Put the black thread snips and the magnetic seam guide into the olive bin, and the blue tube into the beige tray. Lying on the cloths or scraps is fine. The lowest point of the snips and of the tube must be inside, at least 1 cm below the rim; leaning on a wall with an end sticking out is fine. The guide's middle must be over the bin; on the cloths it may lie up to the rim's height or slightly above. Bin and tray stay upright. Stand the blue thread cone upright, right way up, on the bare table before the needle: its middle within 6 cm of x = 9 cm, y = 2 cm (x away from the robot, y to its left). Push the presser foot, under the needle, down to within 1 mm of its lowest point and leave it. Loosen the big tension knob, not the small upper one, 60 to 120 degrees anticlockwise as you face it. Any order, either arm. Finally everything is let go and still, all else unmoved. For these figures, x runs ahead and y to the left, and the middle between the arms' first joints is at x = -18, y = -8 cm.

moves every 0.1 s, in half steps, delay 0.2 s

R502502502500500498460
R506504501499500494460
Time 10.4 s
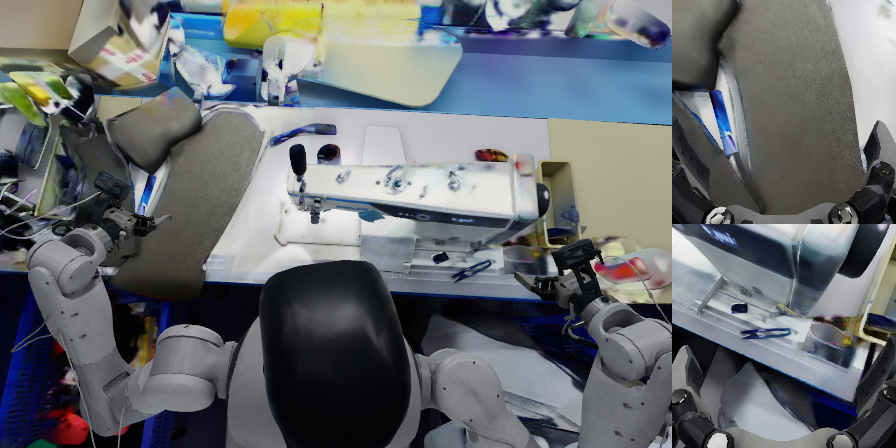C573 R613725301471562573593502536127e610716186 L398742341537557574589501455126e392748229

R506504503497502494460
R504504504497502494460
R506504503499500492463
R506504501499500492478e498486496
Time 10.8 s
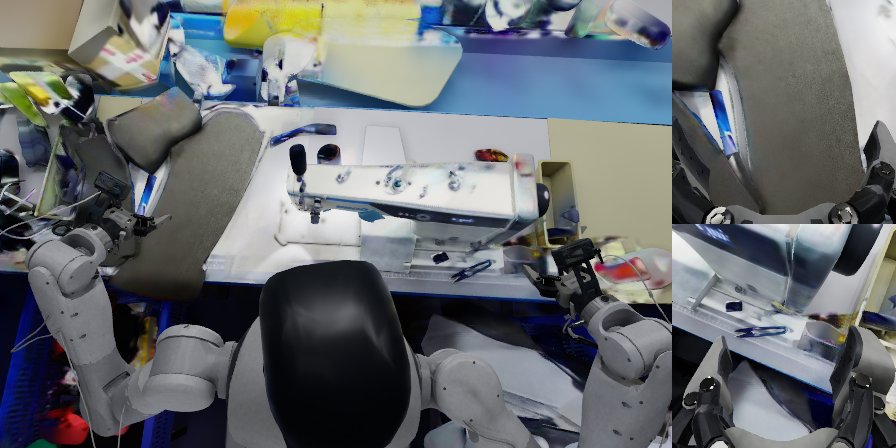C573 R615726302475564573594498534061e610716187 L398742341537557574589501455126e392748229

R502502502500500496493e498484496
R502504500
hold
hold
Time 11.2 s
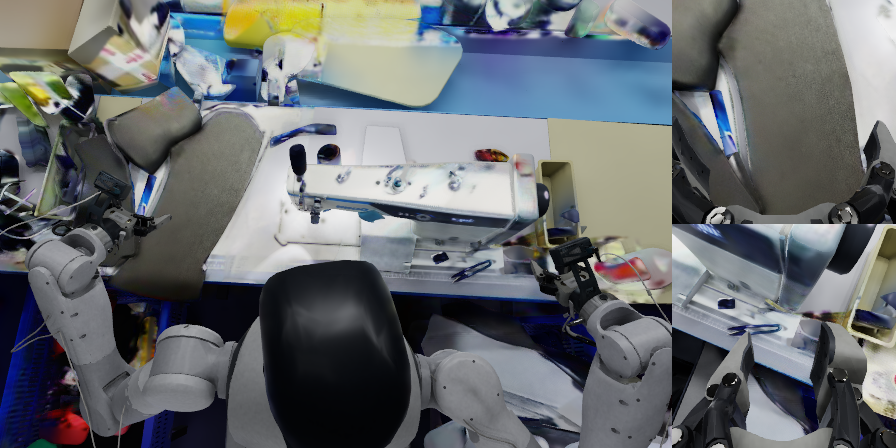C573 R616726302476564573594496534047e610714186 L398742341537557574589501455126e392748229

hold
R502502500500500498500e500494500
R506504501497500494500e498484498
R510508503497502488500e498468496
R514510505494500482500e494452495
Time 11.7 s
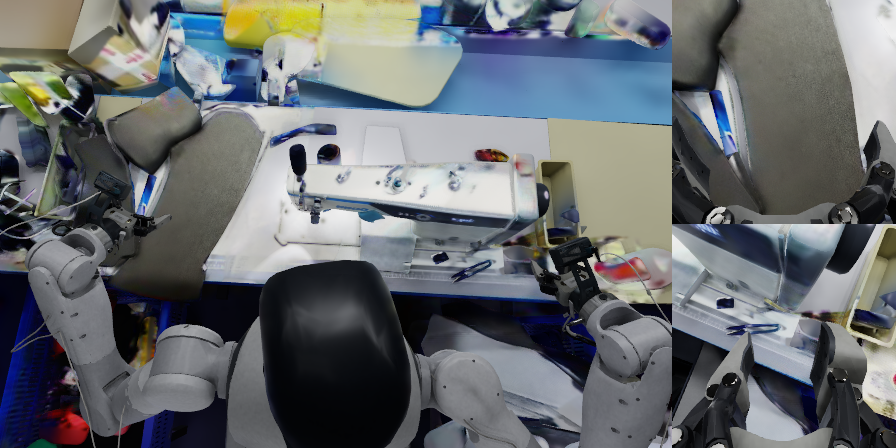C573 R617727302479566572594493534047e610711186 L398742341537557574589501455126e392748229

R514514505492498477500e494438497
R515518507492496473500e492424499
R509522507489490469500e488412505
R503526508485484467500e489402517
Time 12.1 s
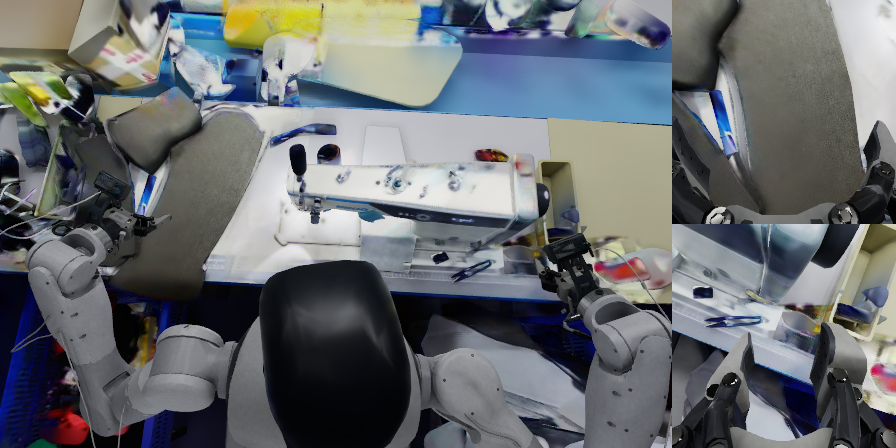C573 R620729304489571570591478536047e608698186 L398742341537557574589501455126e392748229

R493532509481478467500e490396529
R481538508479470468500e487392541
R468546507475464470500e487392553
R456556502472460472500e488396565
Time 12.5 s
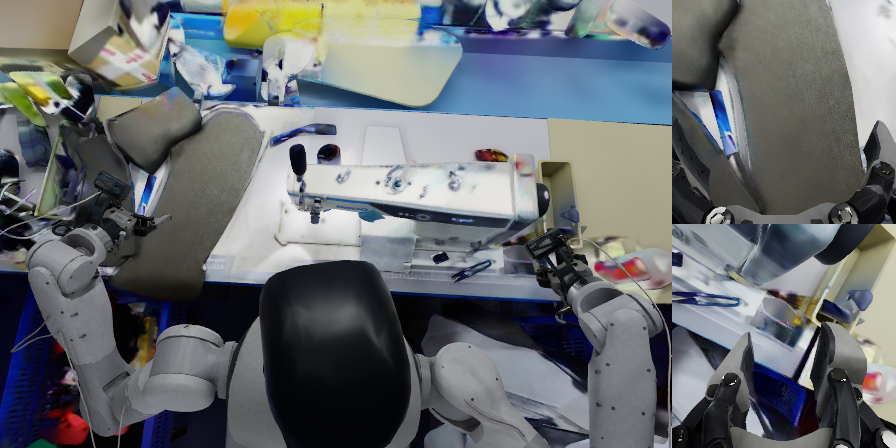C573 R620734306496579562578464551047e606681191 L398742341537557574589501455126e392748229

R445564495470456478500e486404575
R436570483467452485500e485412584
R435574471463452489500e486424592
R435574463463454493500e486436594
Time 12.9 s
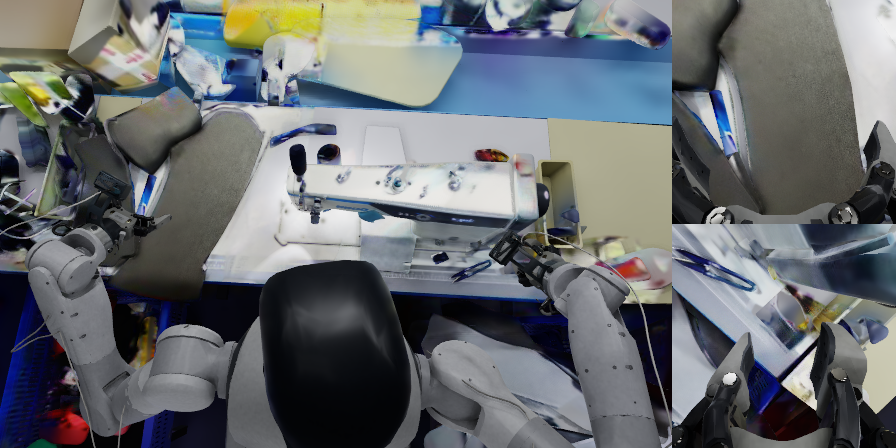C573 R610745306493590544552466579047e603663205 L398742341537557574589501455126e392748229

R436570455464458497500e486448592
R439564449466462501500e487460585
R447554448468466503500e489470577
R458542451472474502500e492480565
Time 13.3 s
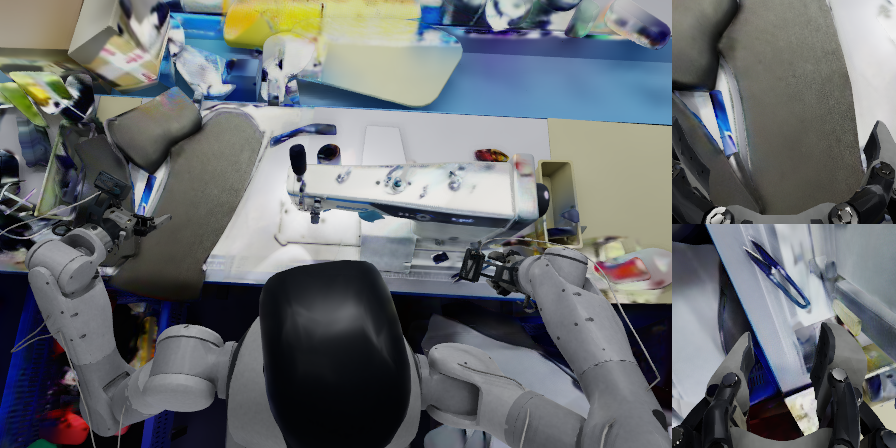C573 R596760296485598515521489597047e601651223 L398742341537557574589501455126e392748229

R469530463480480502500e492488547
R482518475488488501500e496494528
R493506489494496501500e499498512
R498502496
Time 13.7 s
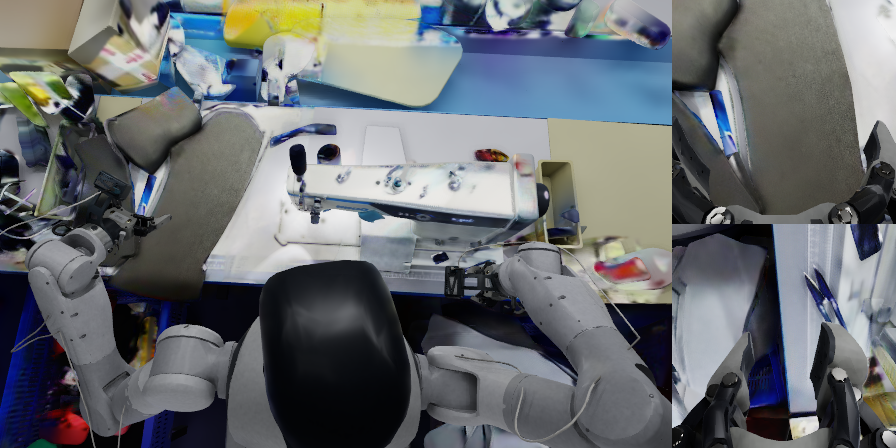C573 R591765290483599501509500600047e599648232 L398742341537557574589501455126e392748229

hold
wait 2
R502506504500492498500e509504509
R515524515497472488500e527514536
R525544532498454480500e548530564
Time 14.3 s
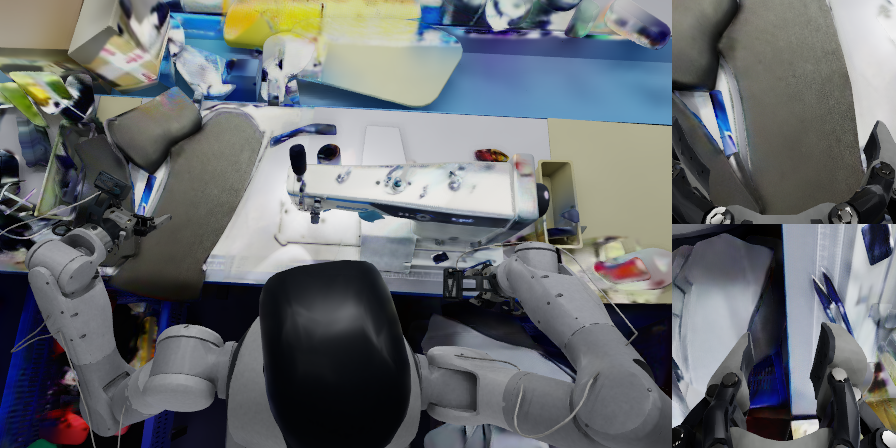C573 R591766290484599500507501600047e601649235 L398742341537557574589501455126e392748229

R527558552500444478500e559546577
R520560567504444482500e559556577
R512552565507454487500e549554562
R502534544505472494500e531538537
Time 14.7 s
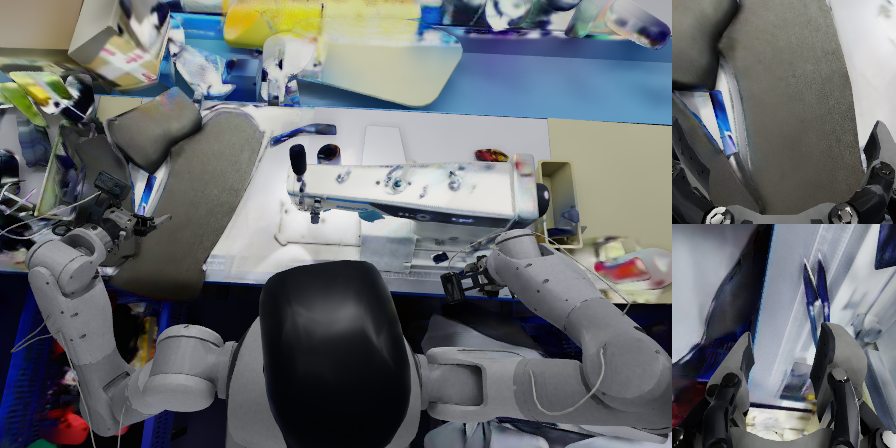C573 R597776300501600498469502595047e609655245 L398742341537557574589501455126e392748229

R498514518504490498500e513516515
R498502504
hold
hold
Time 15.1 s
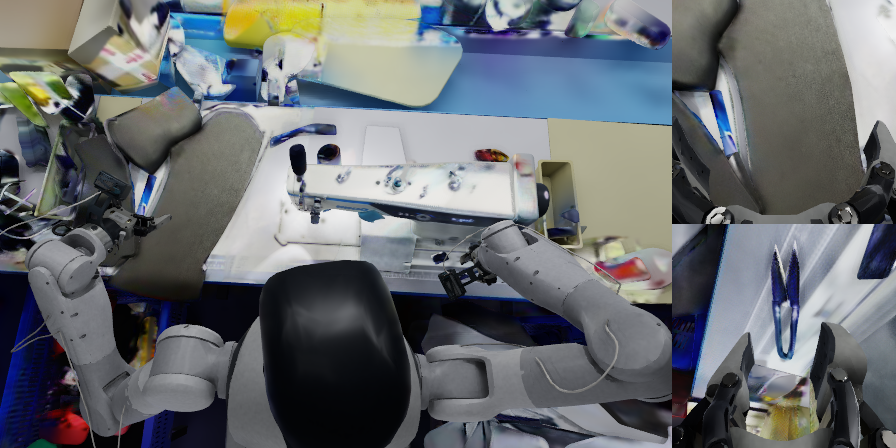C573 R598780306504600501458501591047e615661252 L398742341537557574589501455126e392748229

hold
R500504500
R500508500
R500510498e476480524
R500510498e468476529
R506510496
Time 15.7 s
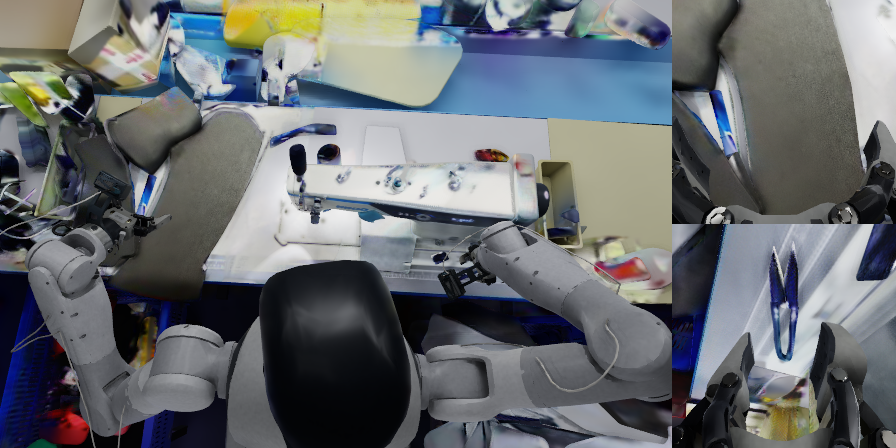C573 R598781306504600502458499591047e613660253 L398742341537557574589501455126e392748229

R502510498
R502510500
R502508500e484492519
R500508500e482490520
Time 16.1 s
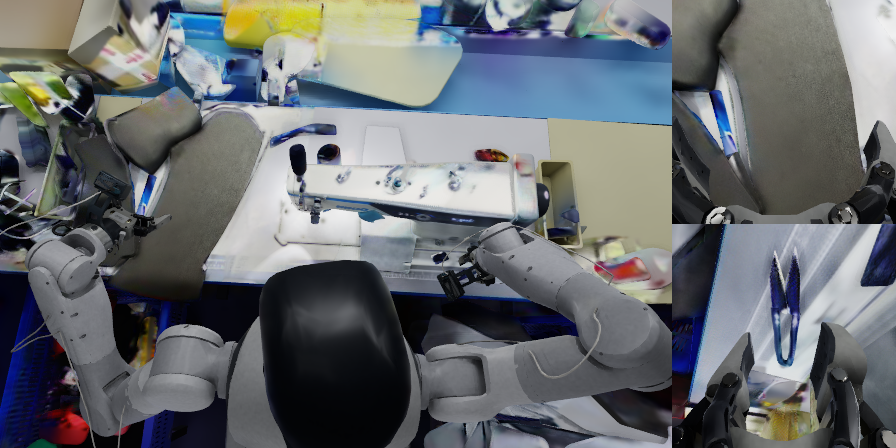C573 R598783306504600501458500591047e610658256 L398742341537557574589501455126e392748229

R504510498
R502510500
R502508500
R500510500
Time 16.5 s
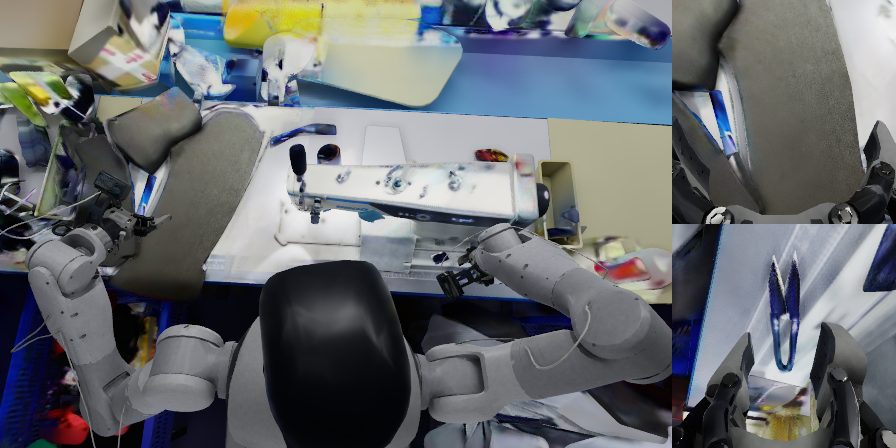C573 R598784306504600501458500591047e609658259 L398742341537557574589501455126e392748229

R500510500
R500510502
R500508502e495502512
R500508502e495500512
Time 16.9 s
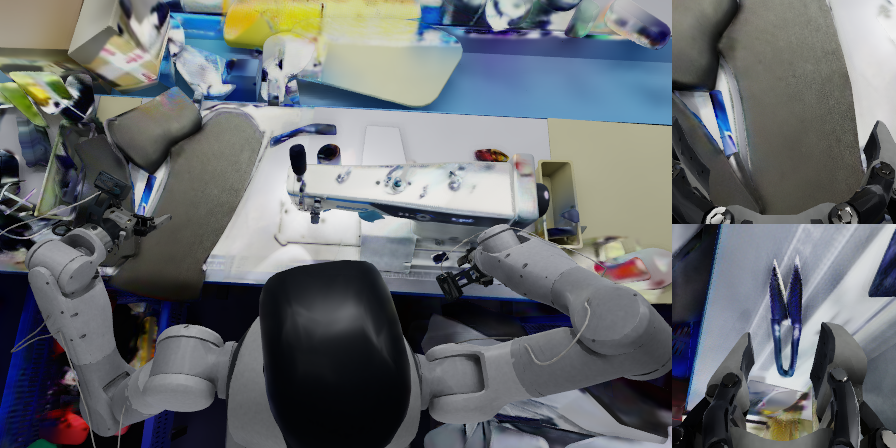C573 R598786306504600501458501591047e609659260 L398742341537557574589501455126e392748229

R502510500
R502510500
R502508500
R500500500
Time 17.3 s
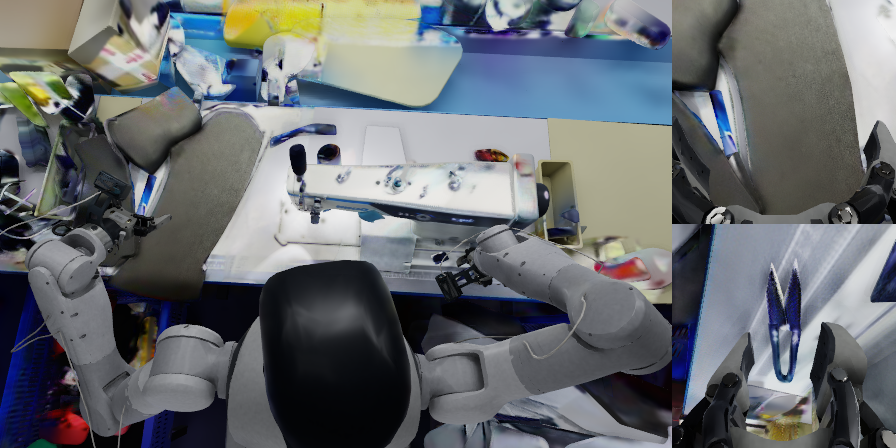C573 R598787306504600501458501591047e609659262 L398742341537557574589501455126e392748229

hold
R500498500
hold
R500500500500500500460
R500500500500500500460
R500500498500500500466
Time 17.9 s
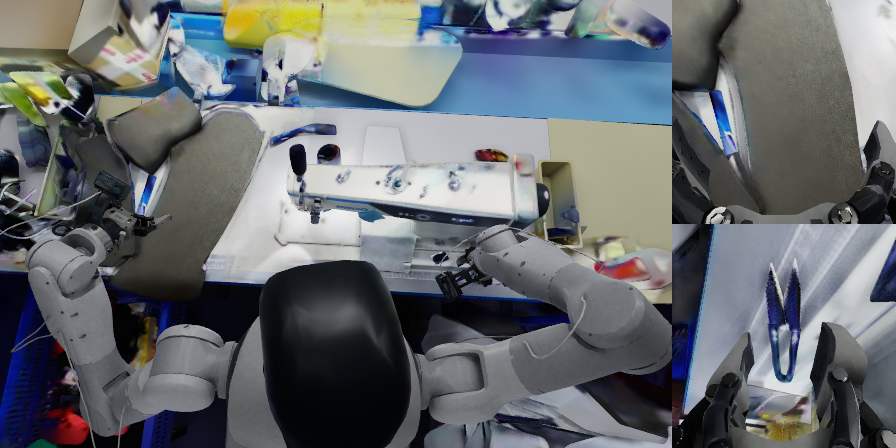C573 R598787306504600502458500591027e609659262 L398742341537557574589501455126e392748229

R500500498500500500482
R500500500500500500482
R500500500500500500482
R499466486
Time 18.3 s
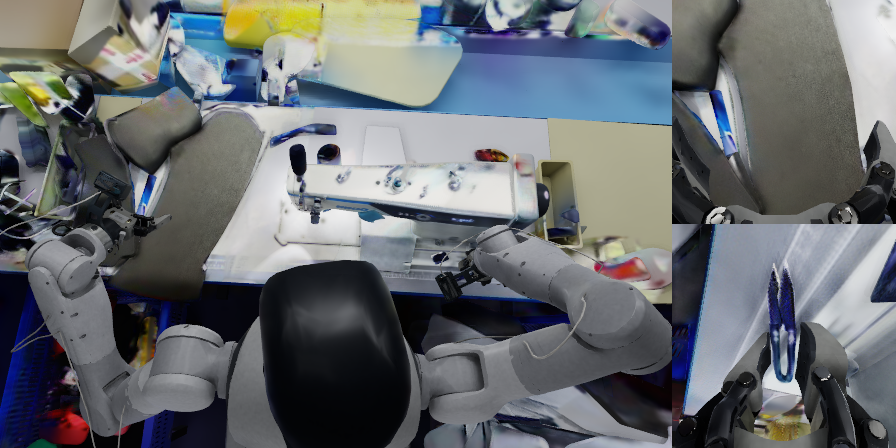C573 R598787306504600502458500591020e608657259 L398742341537557574589501455126e392748229

R500430472
R534420477502496498490
R569426484504492498490
R587432488504494498490
R591434490504496498490e467474447
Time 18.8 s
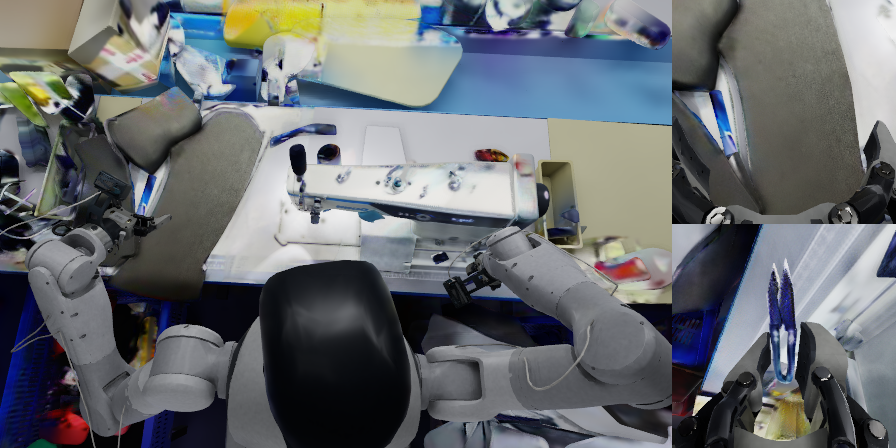C573 R603774300504600501454501589020e604652248 L398742341537557574589501455126e392748229

R593436490504496498490e465476461
R597436486502494498490
R593438486504494498490
R595436488504494498490
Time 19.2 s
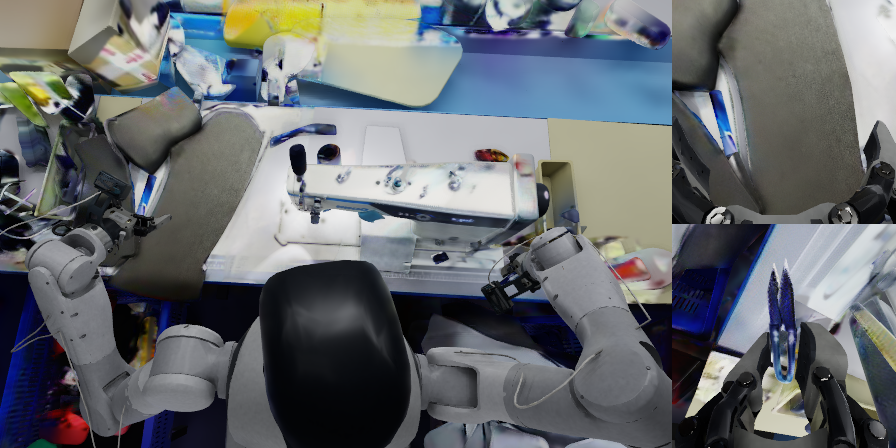C573 R623759297504600502448500585020e600648237 L398742341537557574589501455126e392748229

R593436488502494498490
R595436488504494498490
R593438486504494498490
R595436486502494498490
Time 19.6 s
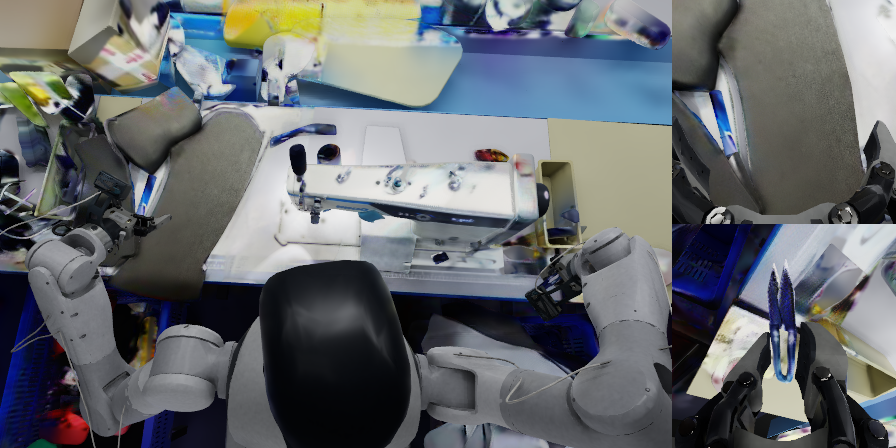C573 R641747294504600504442499582020e598647234 L398742341537557574589501455126e392748229

R558462493
R524488498
hold
hold
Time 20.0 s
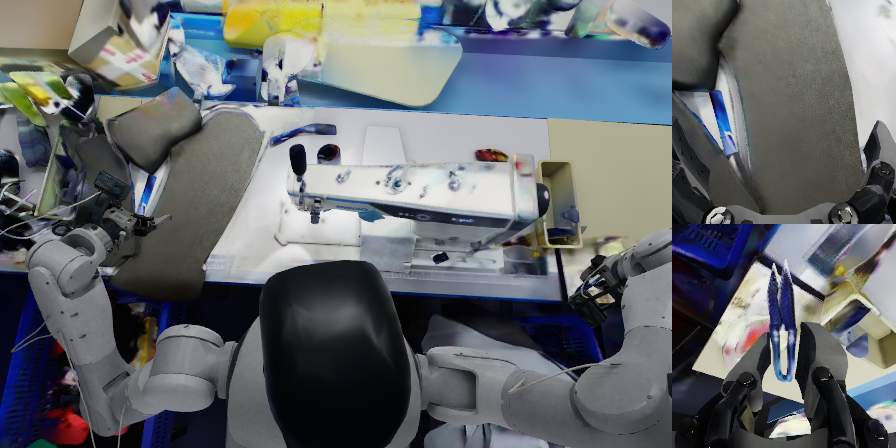C573 R651740293505600505441499581020e599648234 L398742341537557574589501455126e392748229

hold
R503500510500496498490e503500506
R509496535499486494490e508502523
R514492575499474490490e516508549
R518494611501462488490e524516572
R510500638501452488490e528526588
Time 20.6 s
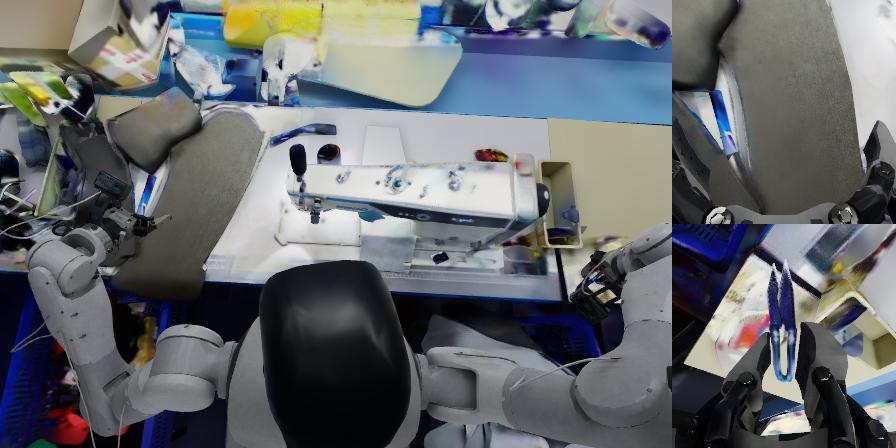C573 R653740300508600505433502575020e601649239 L398742341537557574589501455126e392748229

R501510654501446490490e533538600
R488522666503444494490e533552604
R482536662504446496490e535566603
R479546648506452499490e532576596
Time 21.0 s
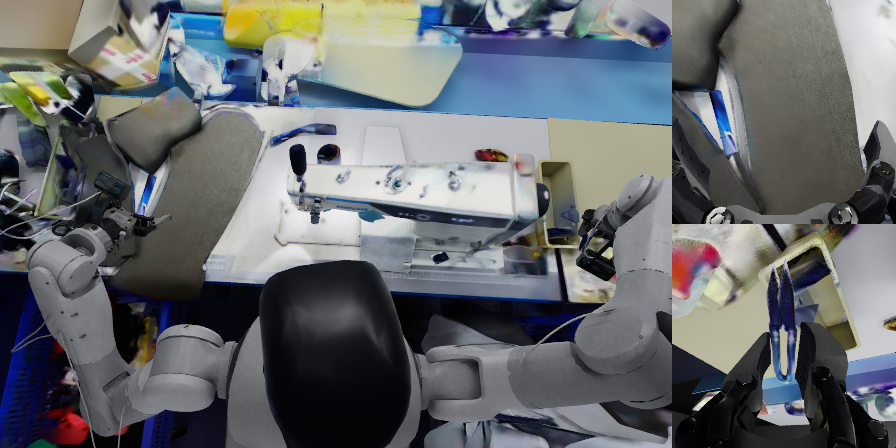C573 R653741330513599511411507545020e607656256 L398742341537557574589501455126e392748229

R481554628506460505490e531584584
R495560601506468505490e528588570
R507562576506476505490e525586554
R514560551504482506490e522578540
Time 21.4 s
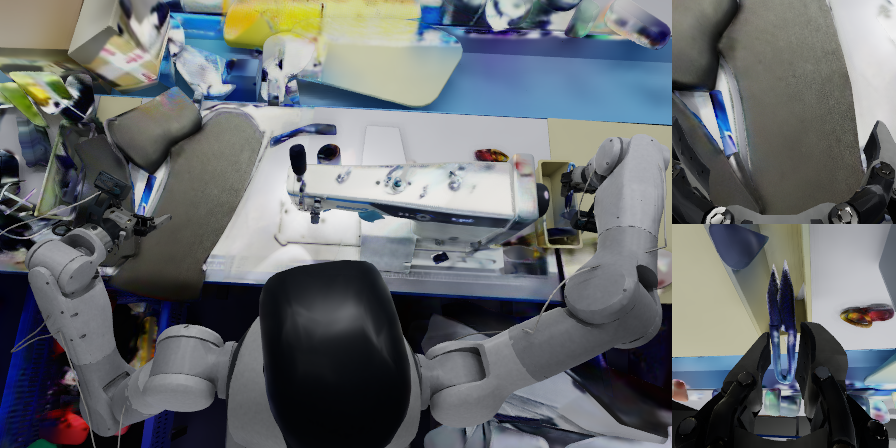C573 R651751356508598518401505515020e613671273 L398742341537557574589501455126e392748229

R521550530504490506490e516566527
R521540514504494506490e511548515
R514524505e507530507
R508510503e502514504
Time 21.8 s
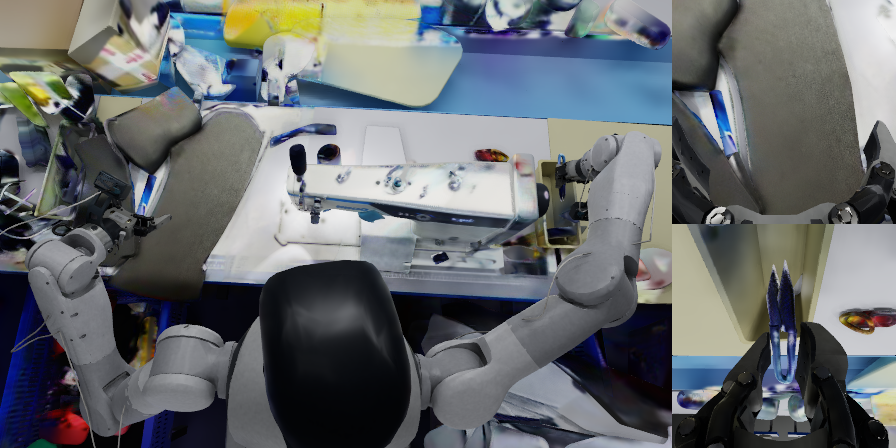C573 R655762363502598521400501505020e617684280 L398742341537557574589501455126e392748229

hold
hold
hold
hold
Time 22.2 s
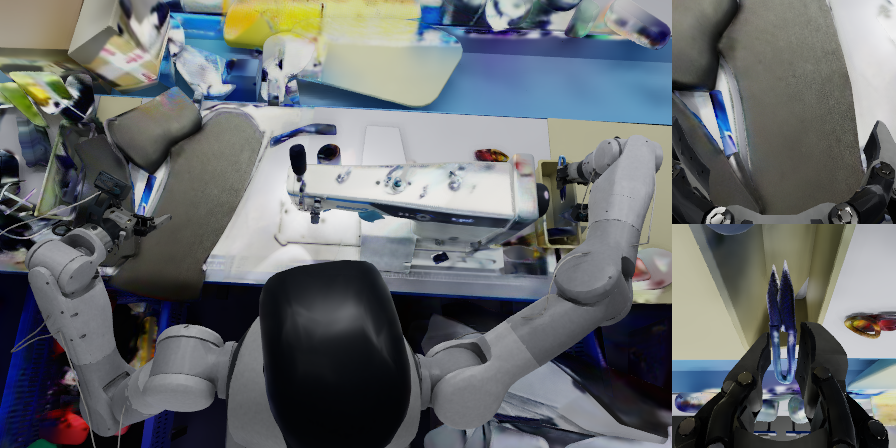C573 R655762363502598522400501505020e617687280 L398742341537557574589501455126e392748229

R498510498
R500522496
R499530492
R501532492
R499530494
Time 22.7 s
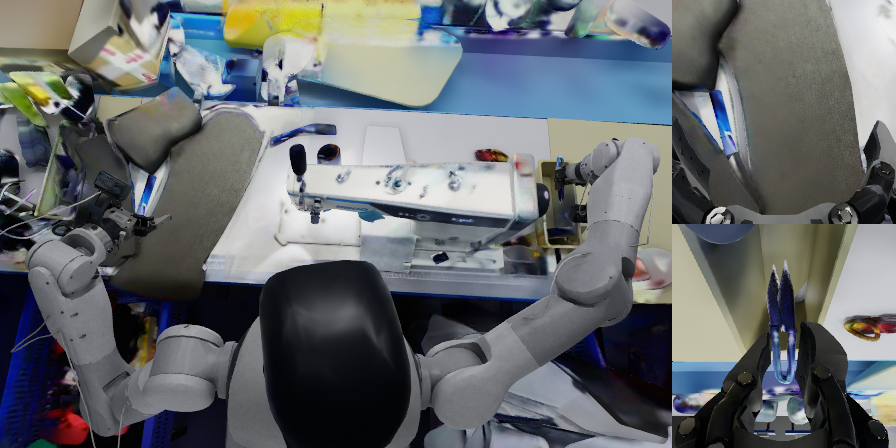C573 R655765363502598522400501505020e618687280 L398742341537557574589501455126e392748229

R499530494
R499530492
R501532490
R501532492
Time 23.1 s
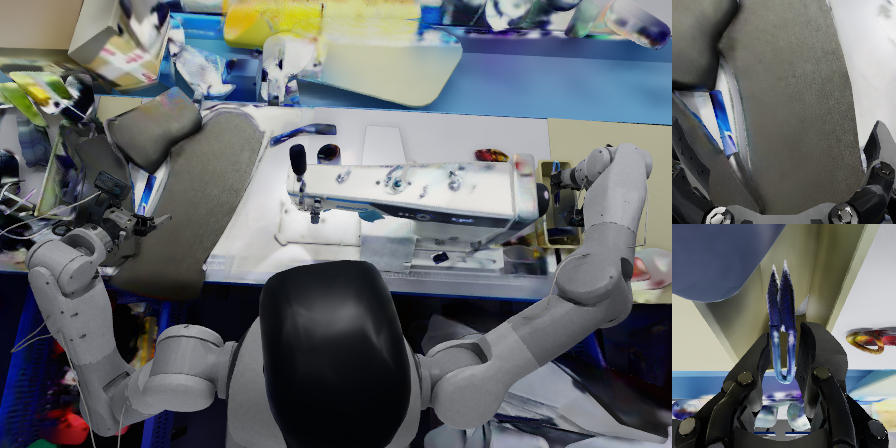C573 R655772362502598522400500505020e619689280 L398742341537557574589501455126e392748229

R501530494
R499518494498500500514
R500508496498500500510
R500502498500500498507
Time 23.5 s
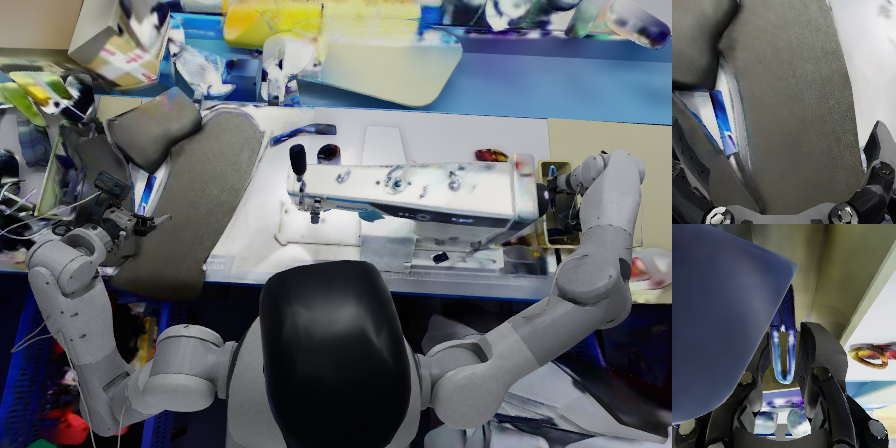C573 R655776361501598522400500505021e619690279 L398742341537557574589501455126e392748229

hold
hold
hold
R502466498
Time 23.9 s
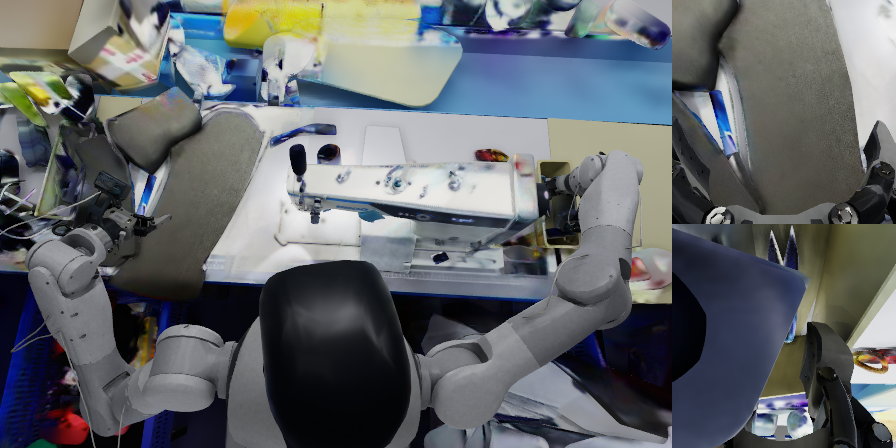C573 R655776361502598521400501505028e619689279 L398742341537557574589501455126e392748229

R501434494
R500416478502500500506
R500418456502500500506
R499424440502502502513
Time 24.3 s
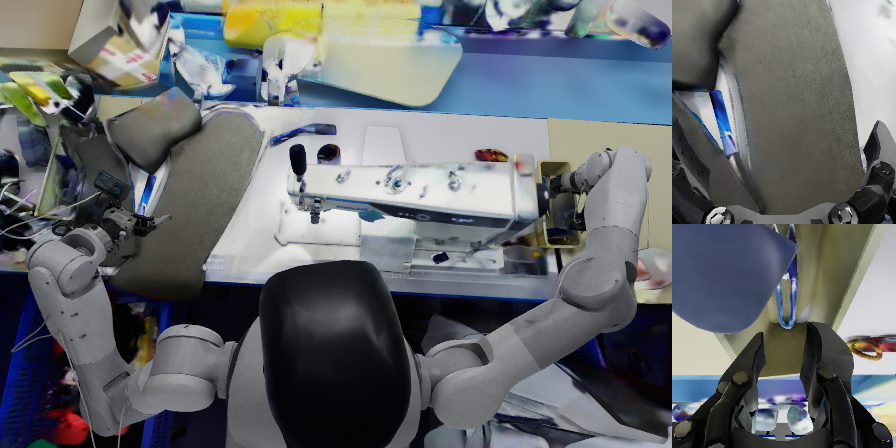C573 R655766358502598521400501505030e620686274 L398742341537557574589501455126e392748229

R498426434502500502510
R496430430502500500515
R496430430502500500511
R497456460502498500506
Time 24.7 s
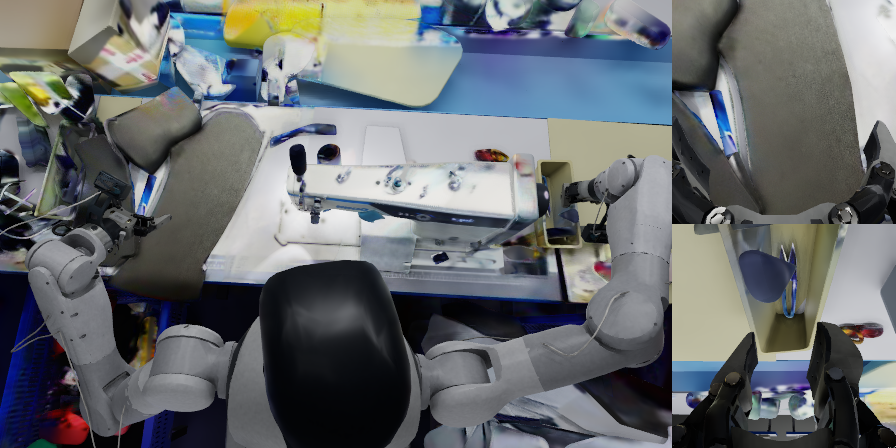C573 R655752344502598520400501506046e624679260 L398742341537557574589501455126e392748229

R499482492
hold
hold
hold
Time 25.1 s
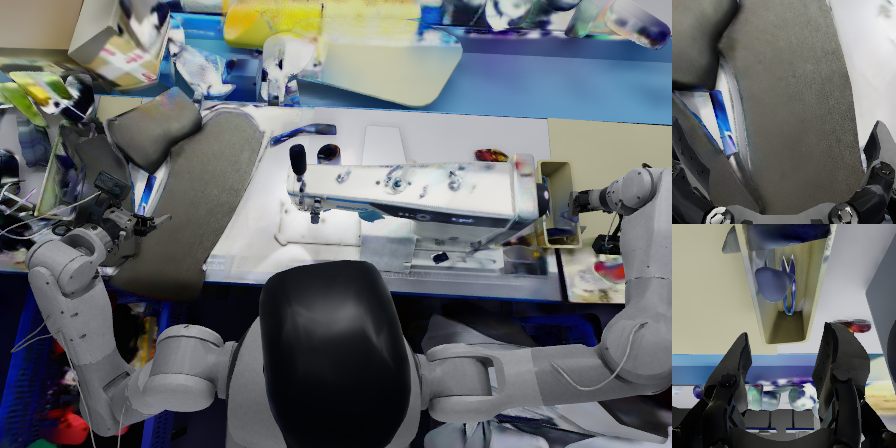C573 R655747339502598521400501505051e625677251 L398742341537557574589501455126e392748229

R496506494498502500500e502500496
R486522477494504501500e501498488
R472542452488508503500e502496478
R458560427480512504500e503496468
R440572409476514506500e503496462
R424580390472516506500e502498456
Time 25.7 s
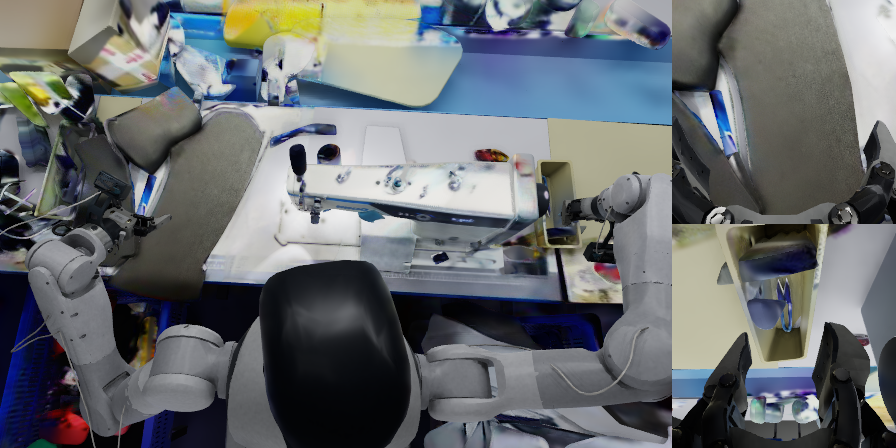C573 R649756328502599511401500513051e626676246 L398742341537557574589501455126e392748229

R413582375471516509500e502500452
R402578368471514509500e502504450
R398568368471514509500e502506452
R399556378475512510500e502508456
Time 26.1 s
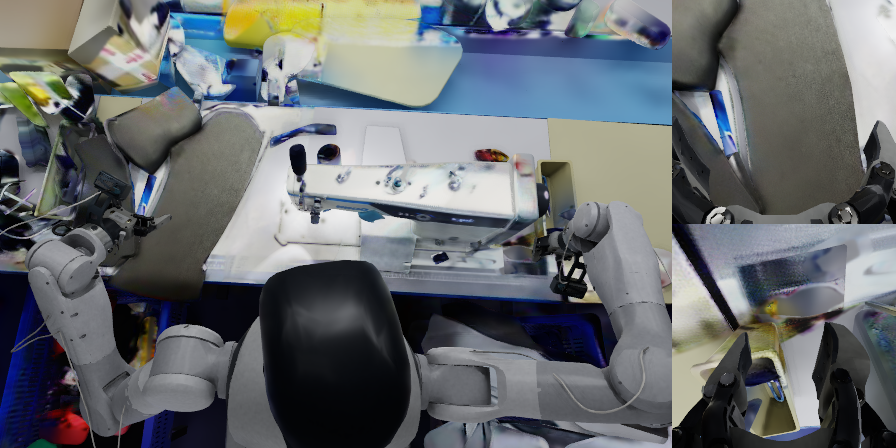C573 R634771306498600492403500524051e626676239 L398742341537557574589501455126e392748229

R409542393479508510500e501508462
R427528418485506507500e501508470
R454516452490504505500e500506482
R480506482e501502494
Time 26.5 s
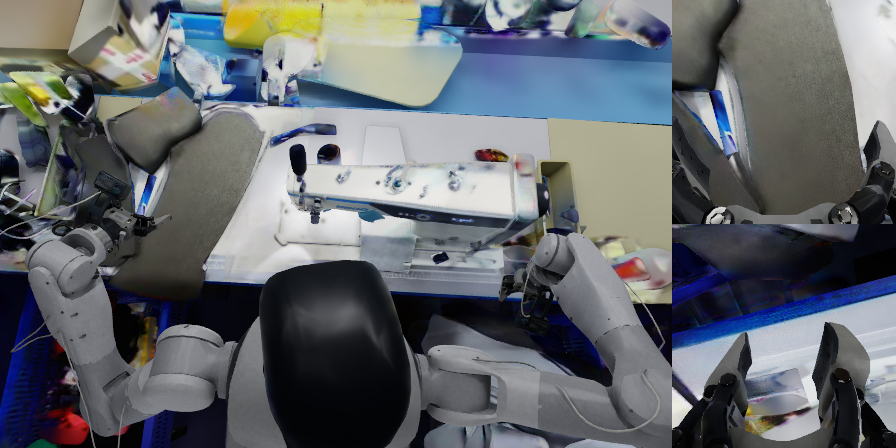C573 R616780285491597477405499531051e626677232 L398742341537557574589501455126e392748229

R496500496
hold
hold
hold
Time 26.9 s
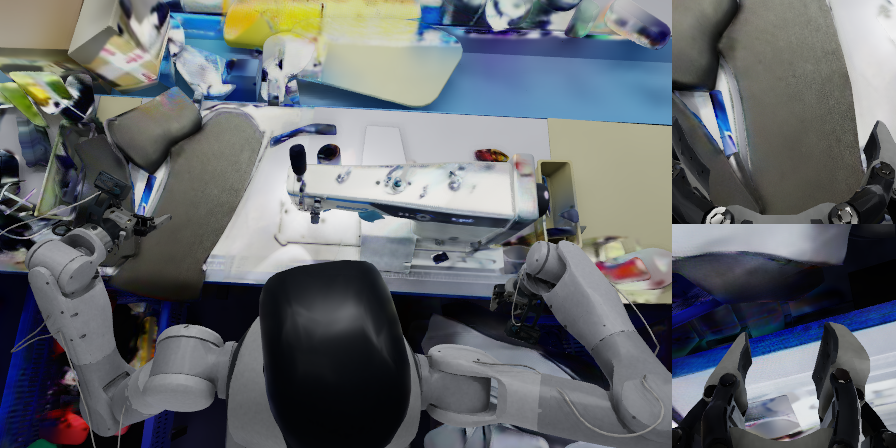C573 R614781282490596475405498532051e626678231 L398742341537557574589501455126e392748229

R497500508504494498500e500498504
R488502529510482495500e499496516
R473506557519466490500e501492534
R449508579525452490500e500492546
R421506587530442495500e501496556
R397504589532440501500e499498558
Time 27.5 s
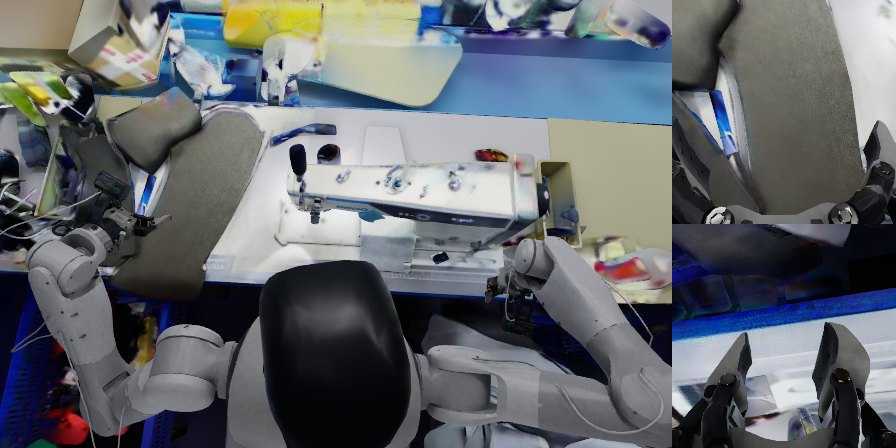C573 R609781293500599487401502511051e626677236 L398742341537557574589501455126e392748229

R382502578533442505500e499502558
R379500559529446508500e498506552
R395498537521456508500e500508542
R429498520513474507500e500506526
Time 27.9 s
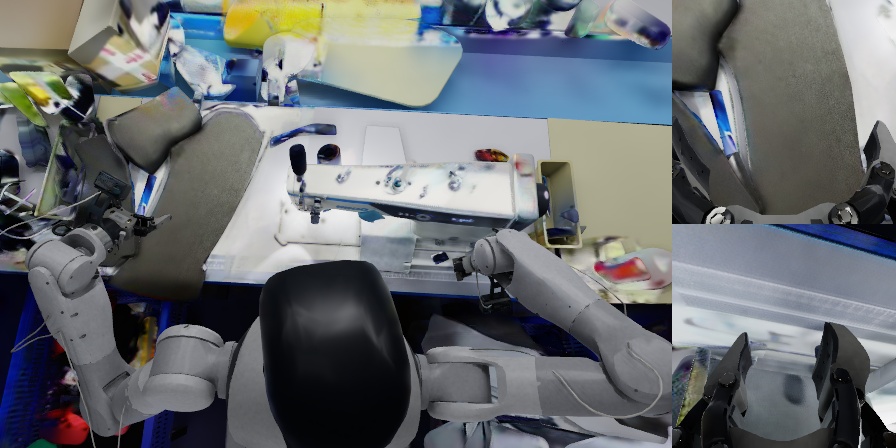C573 R584781311497599513405502468051e626677247 L398742341537557574589501455126e392748229

R470500507504490504500e501504510
R492500501
hold
hold
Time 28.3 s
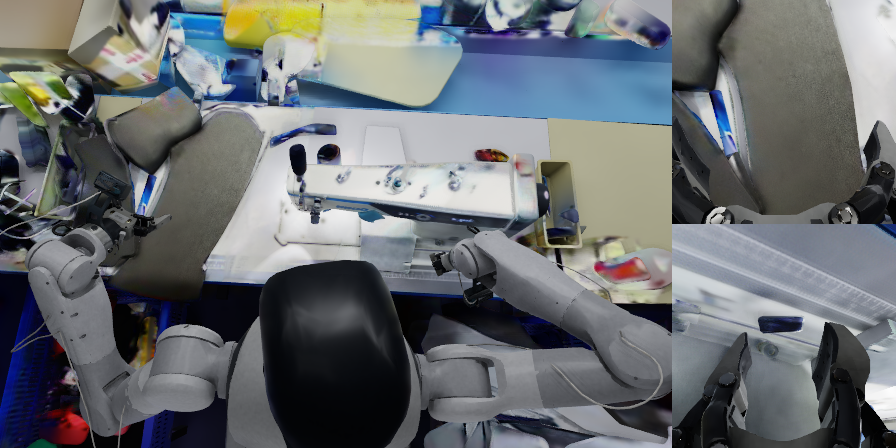C573 R578781313494598517408501460051e626677250 L398742341537557574589501455126e392748229

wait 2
R500502502500500500508
R501504506502500500508
R503506508502500500505
R503506508e483476517
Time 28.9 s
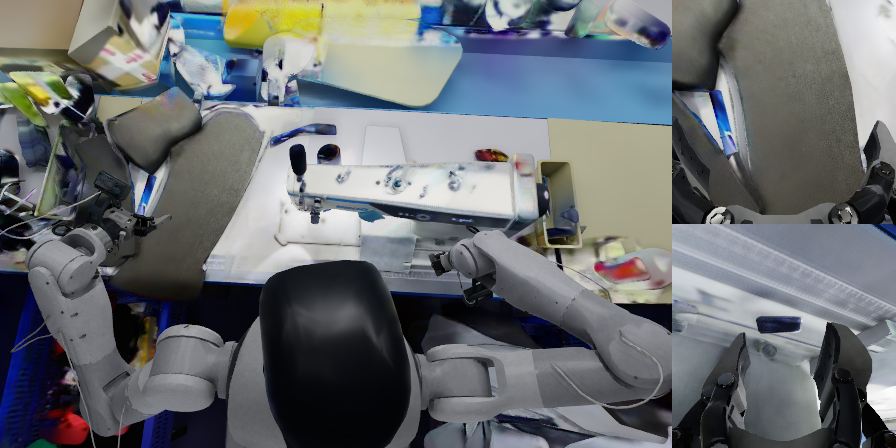C573 R578781314494598517408501460058e625677251 L398742341537557574589501455126e392748229

R501504508e480470522
R504506506
R503506506
R501506508
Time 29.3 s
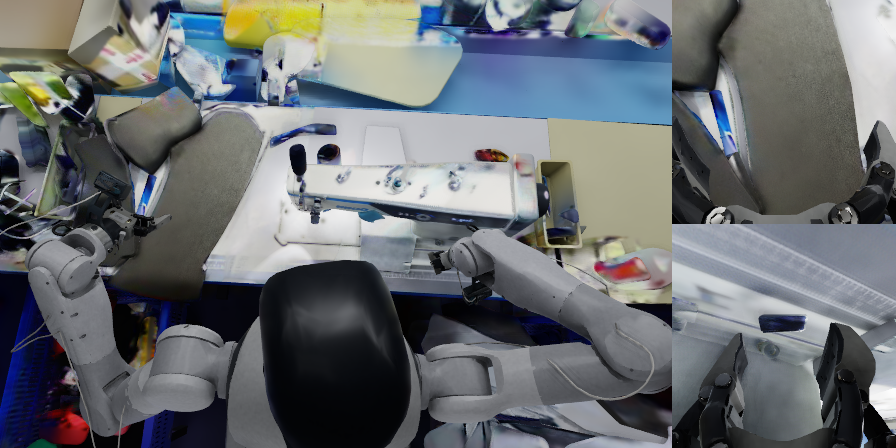C573 R578782315494598517408501460059e623674254 L398742341537557574589501455126e392748229

R501506506e489488515
R500508502e487484515
R504510500
R502508498
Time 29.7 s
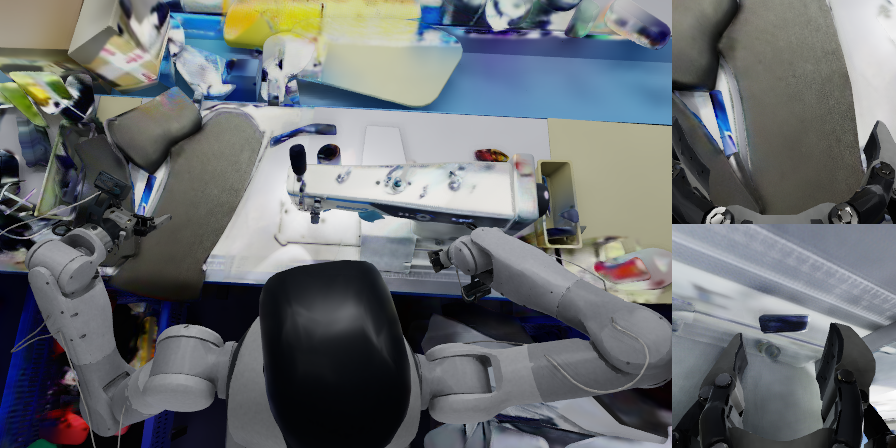C573 R578783316494598518408501460059e623673255 L398742341537557574589501455126e392748229

R502508500
R500508500
R500510500e489490515
R500508502e487488515
